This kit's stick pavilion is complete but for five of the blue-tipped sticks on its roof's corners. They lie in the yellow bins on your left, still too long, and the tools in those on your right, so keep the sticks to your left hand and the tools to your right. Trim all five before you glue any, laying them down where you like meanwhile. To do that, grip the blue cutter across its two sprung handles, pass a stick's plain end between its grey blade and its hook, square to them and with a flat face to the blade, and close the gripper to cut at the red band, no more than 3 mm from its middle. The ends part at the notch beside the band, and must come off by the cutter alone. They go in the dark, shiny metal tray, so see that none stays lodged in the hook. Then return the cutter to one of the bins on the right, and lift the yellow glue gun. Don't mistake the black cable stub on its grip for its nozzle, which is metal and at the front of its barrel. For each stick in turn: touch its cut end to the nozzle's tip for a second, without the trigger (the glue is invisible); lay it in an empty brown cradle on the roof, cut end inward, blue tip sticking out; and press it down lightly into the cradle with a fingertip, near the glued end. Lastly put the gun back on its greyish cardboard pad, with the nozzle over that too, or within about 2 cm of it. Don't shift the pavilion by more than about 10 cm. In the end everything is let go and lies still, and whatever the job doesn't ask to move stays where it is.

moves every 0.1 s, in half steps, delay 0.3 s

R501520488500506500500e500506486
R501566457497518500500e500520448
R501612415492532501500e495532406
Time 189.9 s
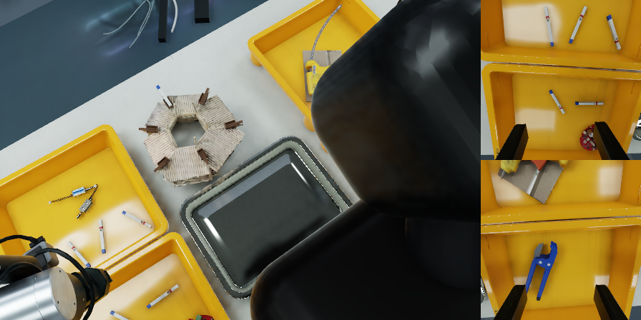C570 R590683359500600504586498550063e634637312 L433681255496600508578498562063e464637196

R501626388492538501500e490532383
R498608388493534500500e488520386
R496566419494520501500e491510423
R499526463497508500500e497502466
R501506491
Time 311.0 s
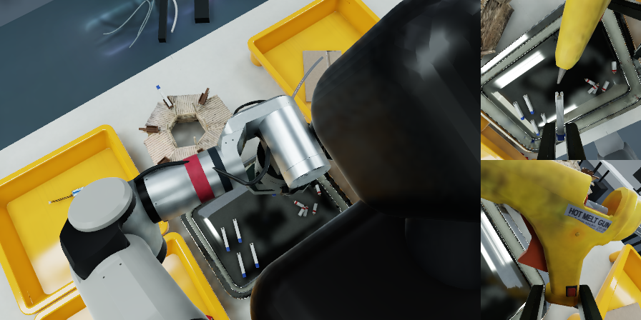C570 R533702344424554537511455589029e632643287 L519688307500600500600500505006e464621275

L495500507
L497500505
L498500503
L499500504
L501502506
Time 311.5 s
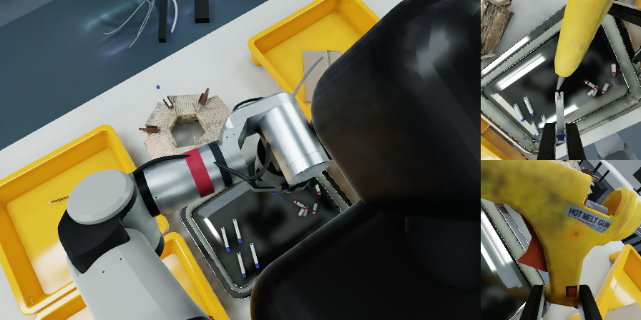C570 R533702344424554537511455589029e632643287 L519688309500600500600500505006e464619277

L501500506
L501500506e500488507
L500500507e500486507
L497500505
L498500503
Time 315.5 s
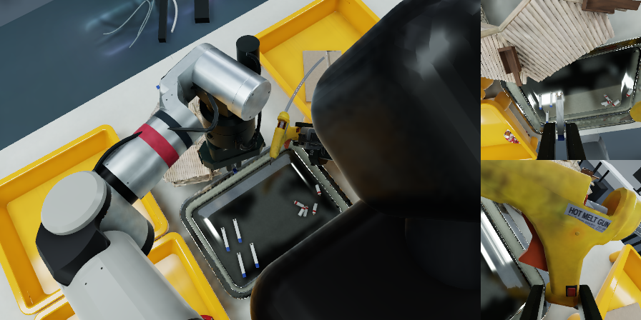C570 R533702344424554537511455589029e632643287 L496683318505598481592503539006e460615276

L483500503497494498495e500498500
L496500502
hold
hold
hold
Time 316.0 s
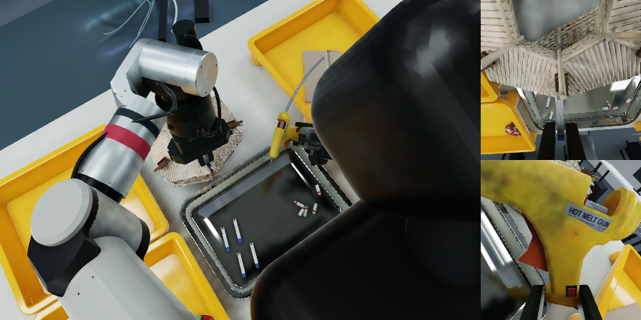C570 R533702344424554537511455589029e632643287 L485683320514596476586500550006e458615274

hold
L502506501
L503514500
L504518498
L502516497500498500495
L501514498e495488504
L500514497e495484504
L494508498
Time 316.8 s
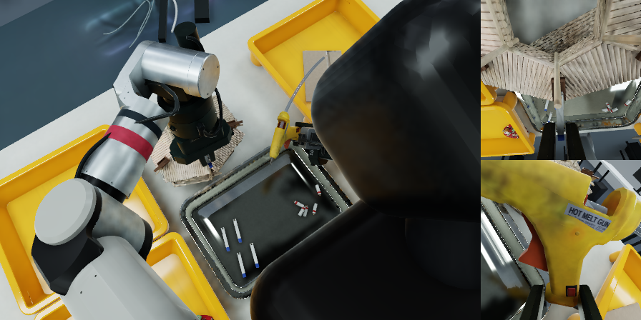C570 R533702344424554537511455589029e632643287 L485685321514596477586500550006e458615274

L497508498
L498508499
L498508499
L500506497
L500506497
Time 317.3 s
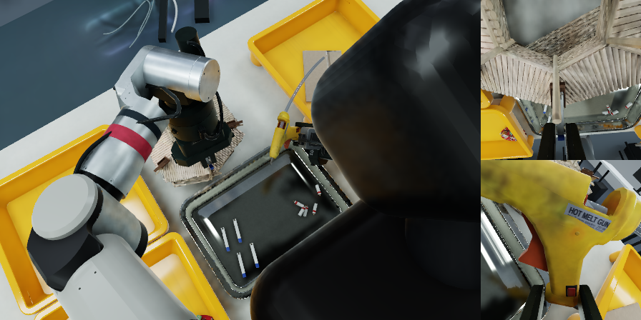C570 R533702344424554537511455589029e632643287 L485687321514596477586499551006e458614275

L500506497499500502515e499490504
L500504497499500502515e499490504
L496500499500500500511
hold
hold
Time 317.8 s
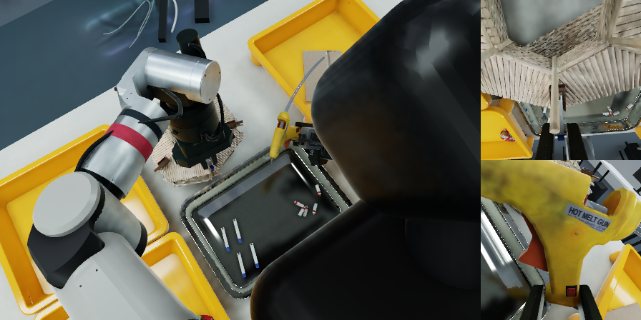C570 R533702344424554537511455589029e632643287 L486688320514596477586500551014e458614275

hold
hold
L499488502
L500476500
L502476501
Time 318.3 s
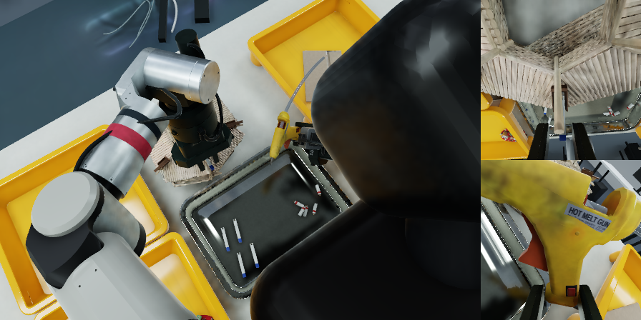C570 R533702344424554537511455589029e632643287 L485688320514596477586500551020e458613275

L502486501
L502496501
hold
hold
L486506512507498505500e498504496
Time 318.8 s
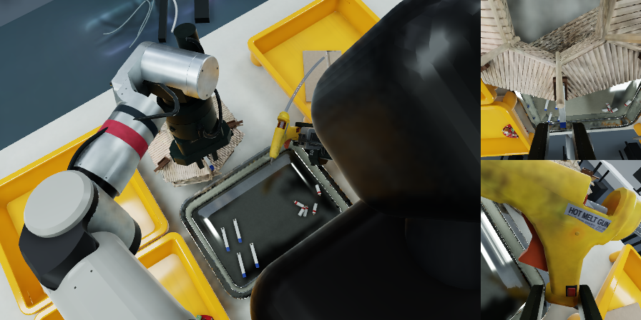C570 R533702344424554537511455589029e632643287 L485685320514596477586500551020e457612275

L457520533519496511500e490510486
L450522533521496512500e487512481
L474512513510498507500e492508487
L498502503
hold
hold
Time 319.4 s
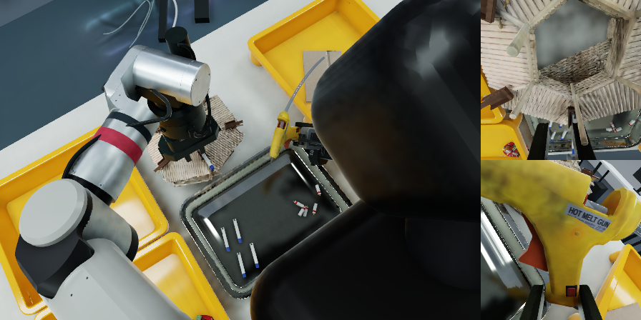C570 R533702344424554537511455589029e632643287 L478688326507599487585501553020e455613273

hold
L503502500
L503504500
L501506498
L501506498
L500506497
L501506498
L500508497
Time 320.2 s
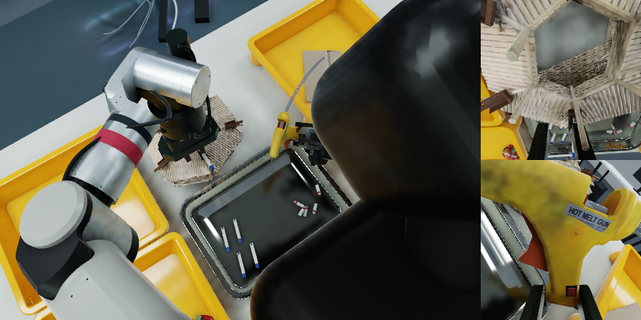C570 R533702344424554537511455589029e632643287 L478688326507599488585500553020e455613273

L501508496
L500506497
L500506497
L500506497
L500506497
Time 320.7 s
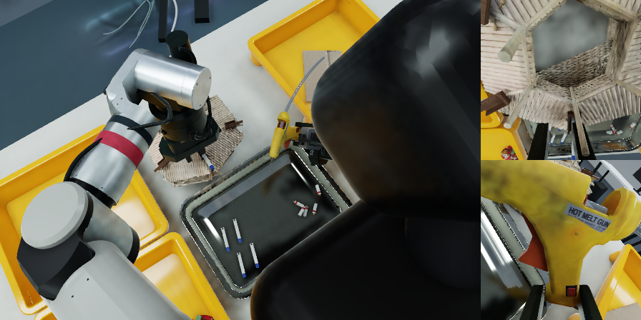C570 R533702344424554537511455589029e632643287 L478689326507599489585500553020e455614272

L500506497
L498506496
L498506496
L500506497
L500506497
L500506497
L498506496
L498504496
L500504497
L500506497
L500504497
L500504497
L500502497
hold
L498500496
L497498498
L498488499
L500478497
L500482500
L497494500
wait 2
L497500498502502501500e495498497
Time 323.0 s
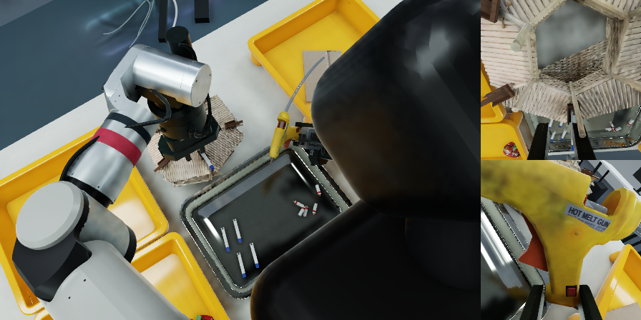C570 R533702344424554537511455589029e632643287 L478686325507599488585500553020e454613272

L493502490504506508500e488496489
L492504477507512515500e479494481
L495506465510516517500e472492473
L500510456513518516500e469490468
L505510447510520514500e470488466
L512508445507520510500e473490469
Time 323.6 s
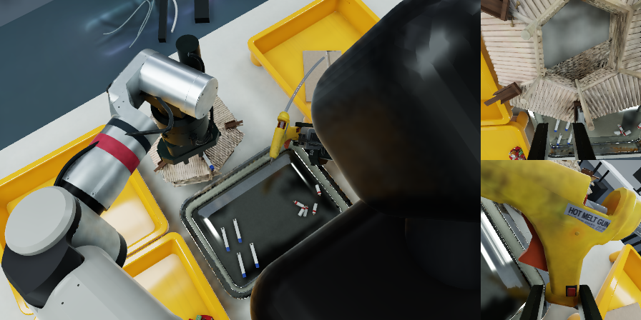C570 R533702344424554537511455589029e632643287 L477686323500600492588504548020e452612270

L515506452508516506500e478492472
L510504465503510502500e487494481
L504502483e495498494
L501502496
hold
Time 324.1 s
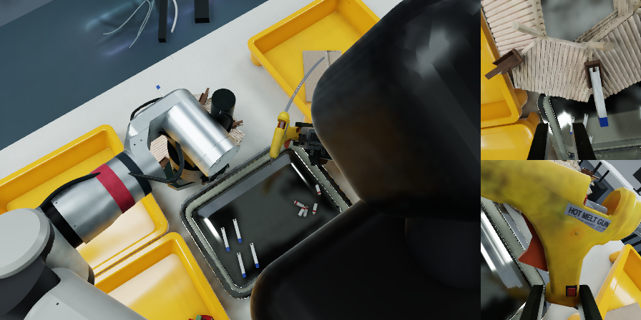C570 R533702344424554537511455589029e632643287 L479688311490599502593509535020e445609262

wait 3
L509512487e499506494
L533538460503504500500e501518488
L566562424505510496500e501530481
L590566397504514491500e503536478
L594552395503512485500e505534479
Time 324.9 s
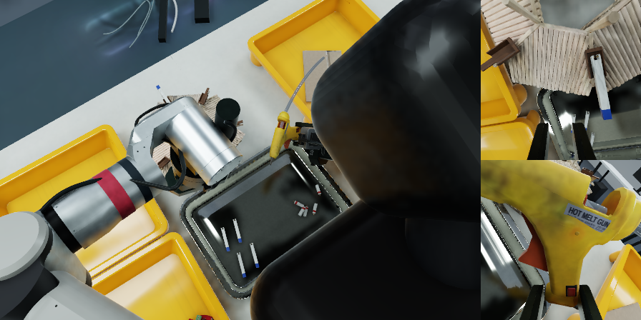C570 R533702344424554537511455589029e632643287 L481690308489599503593509534020e445610261

L569530424500508486500e503524485
L530510468497504493500e502510494
L506502495
hold
hold
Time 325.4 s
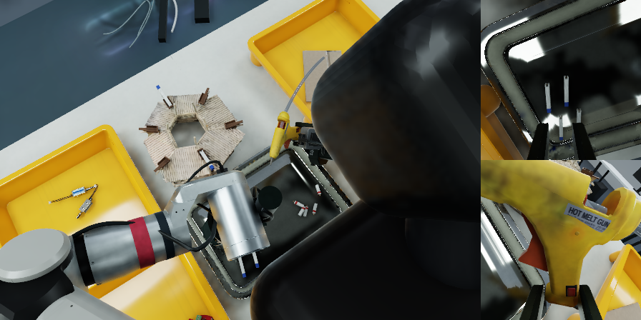C570 R533702344424554537511455589029e632643287 L499702288498600507596500527020e446617257

hold
L504524505e508518499
L511568505e525548493
L516580499e530554489
L509544491e517530493
L503510495
hold
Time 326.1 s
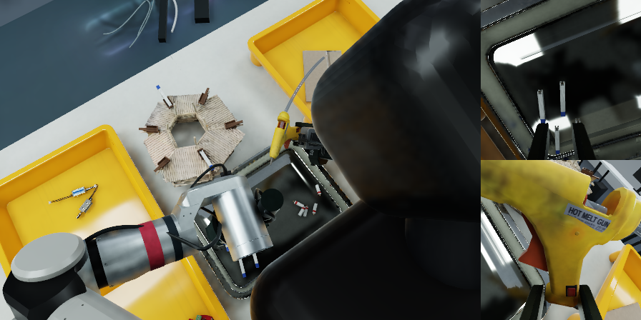C570 R533702344424554537511455589029e632643287 L500710289498600507596500527020e448622256

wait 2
L500510500
L500520500
L501524498
L502520497
L502518497
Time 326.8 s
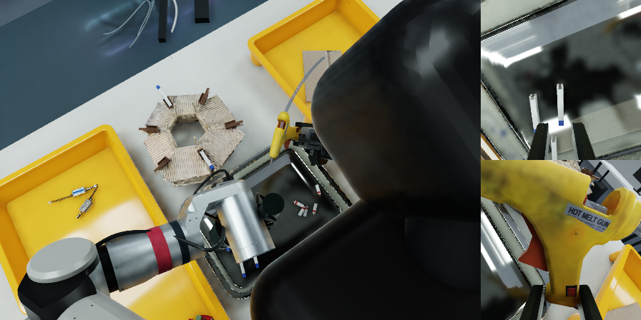C570 R533702344424554537511455589029e632643287 L501715288498600507596500527020e450626255

L501516498
L500512497
L500508497
L501504498
L501502498500500500481
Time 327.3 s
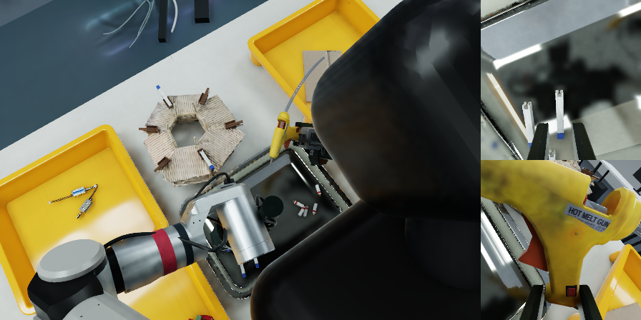C570 R533702344424554537511455589029e632643287 L501720288498600506596500527020e452628255

L500502500500500500481
L500502500500500500492
L500502500500500500495
L501502498500500500495
L501502498500500500495
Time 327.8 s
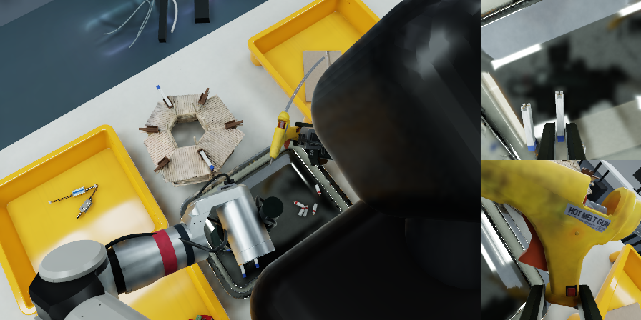C570 R533702344424554537511455589029e632643287 L501720288498600507596500527006e452628255

L500490497
L500478497
L499470502
L499468504
L499478504
L499490504
L499496502
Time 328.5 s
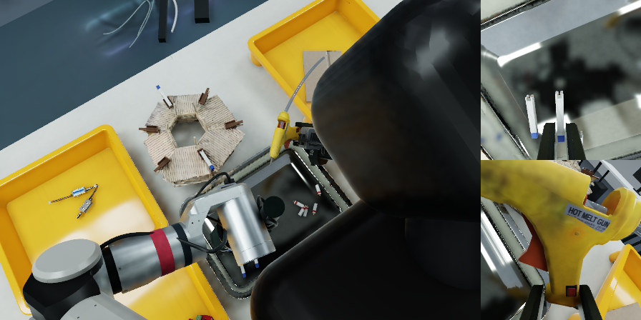C570 R533702344424554537511455589029e632643287 L501716287498600506596500527006e451627255

hold
hold
hold
hold
hold
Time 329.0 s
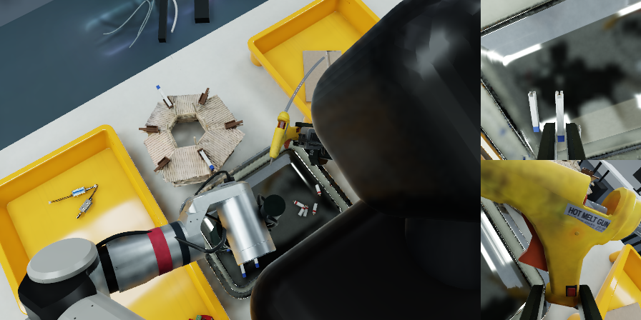C570 R533702344424554537511455589029e632643287 L501714287498600506596500527006e451626256

L506488519500504500495e506500512
L529452560499510502495e524500542
L558410595498518503495e548496573
L580382598494526498495e561490587
L581382572492528494495e559486576
L559416542495520494495e541488549
L527466514498508496495e518496520
L503494502
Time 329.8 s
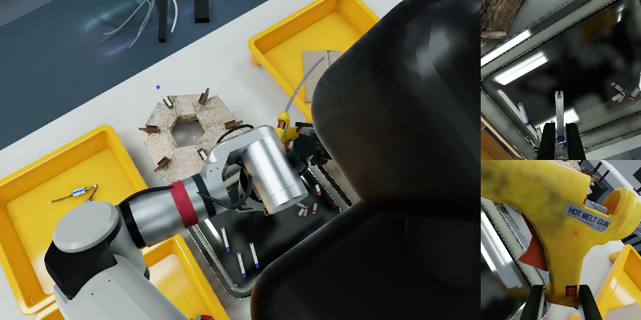C570 R533702344424554537511455589029e632643287 L513695304498600502599502512006e459624268

hold
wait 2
L500502503
L499502504
L501500506
L503500507e498478513
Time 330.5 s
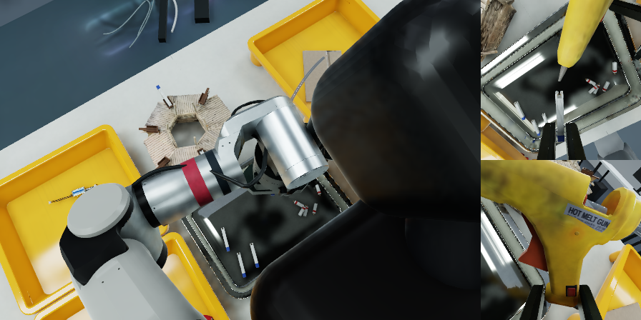C570 R533702344424554537511455589029e632643287 L518687307500600500600500506006e463623274

L503500507e498476516
L497500505
L499502504
L499502504
L502502504
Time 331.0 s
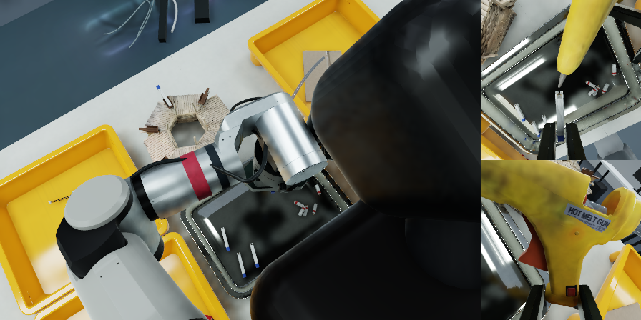C570 R533702344424554537511455589029e632643287 L518687309501600500600499506006e463620275

L502502504e500486510
L502502504e500484510
L498500506
L499502504
L499502504
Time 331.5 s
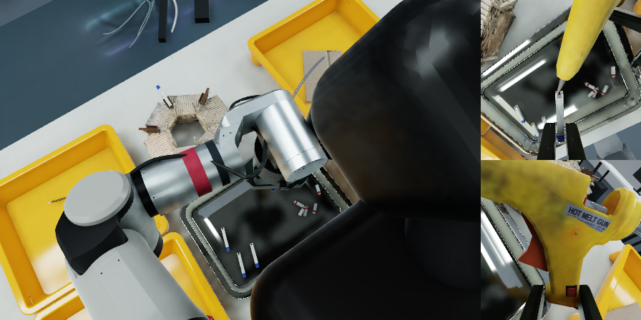C570 R533702344424554537511455589029e632643287 L518687310501600500600499506006e463619276

hold
hold
hold
hold
hold
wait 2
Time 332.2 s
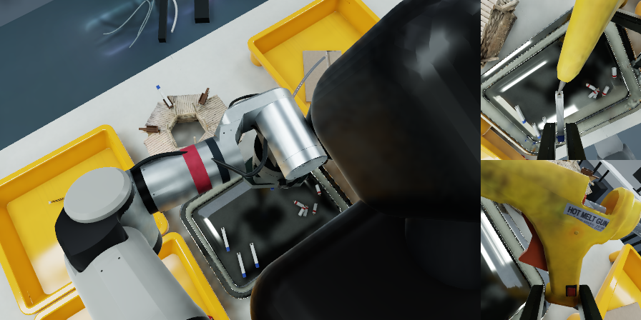C570 R533702344424554537511455588029e632643287 L518688310500600500600500506006e463618277

hold
hold
hold
hold
hold
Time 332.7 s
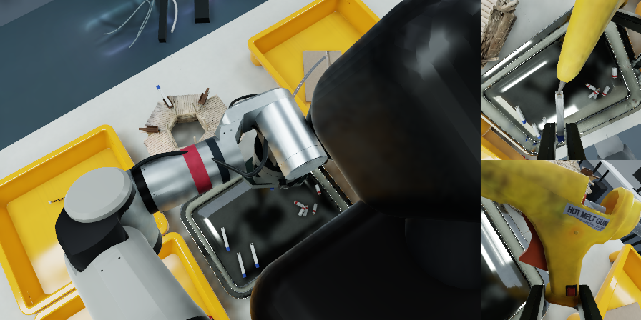C570 R533702344424554537511455588029e632643287 L518688310500600500600500506006e463618277

hold
hold
L491494491e490498493
L475484473e469496478
L468482465e465494473
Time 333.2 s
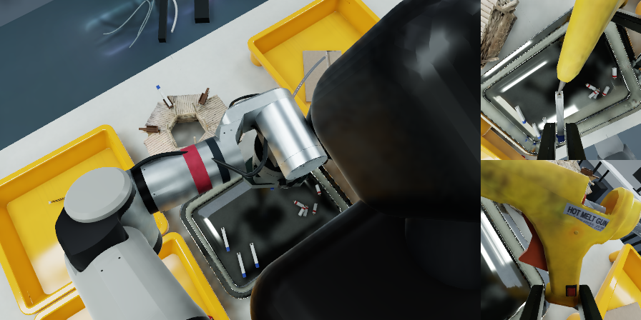C570 R533702344424554537511455588029e632643287 L518688310500600500600500506006e463618277

R503504502 L481492475e482498485
R503502502 L496498488
L500500493
L500500493
L500500493
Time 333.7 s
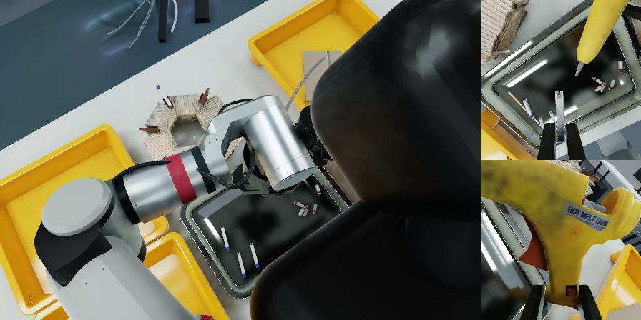C570 R533702343424554537511455589029e632643287 L514685307500600501600500505006e458617273

L500500493
L499500494
hold
hold
hold
L499500504500496500495e502500501
